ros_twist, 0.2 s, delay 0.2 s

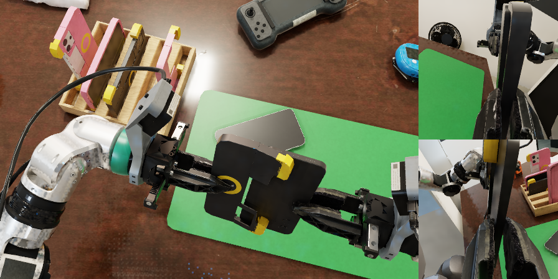R 230 -67 213, 7 100 -2, 91 -7 -40, 7. L 233 34 212, -10 -100 1, -92 9 38, 10. Camera 120 25 705, 31 7 -95, 22 -98 0

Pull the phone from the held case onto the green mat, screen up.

right_twist: {linear: {x: -0.012, y: 0.049, z: -0.106}, angular: {x: -0.66, y: -0.79, z: -0.09}}
right_gripper: {position: 0.000}
left_twist: {linear: {x: 0.164, y: 0.008, z: 0.018}, angular: {x: -0.04, y: -0.34, z: 0.91}}
left_gripper: {position: 0.000}
